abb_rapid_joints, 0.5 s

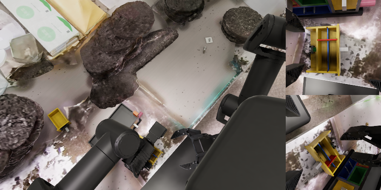R joints -48 -51 137 -116 -38 -9 -43, 126 -54 63, 38 63 -68, 86 -51 1, 104. L joints -55 24 -93 -108 95 86 47, 208 66 76, 1 4 -100, -99 -11 -1, 69. Camera 178 68 946, 22 -23 -95, -72 -69 0
T_ROB_R: MoveAbsJ [-48.3,-51.0,137.2,-116.2,-38.1,-8.8,-42.6], vmax, fine, tool0;
T_ROB_R: g_MoveTo 103.5;
T_ROB_L: MoveAbsJ [-55.0,23.9,-93.1,-107.7,95.2,86.3,46.8], vmax, fine, tool0;
T_ROB_L: g_MoveTo 69.5;

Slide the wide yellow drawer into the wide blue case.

T_ROB_R: MoveAbsJ [-68.3,-49.7,138.9,-120.4,-44.8,8.3,-21.4], vmax, fine, tool0;
T_ROB_R: g_MoveTo 76.1;
T_ROB_L: MoveAbsJ [-62.1,31.9,-104.5,-124.0,77.5,79.3,36.8], vmax, fine, tool0;
T_ROB_L: g_MoveTo 108.0;
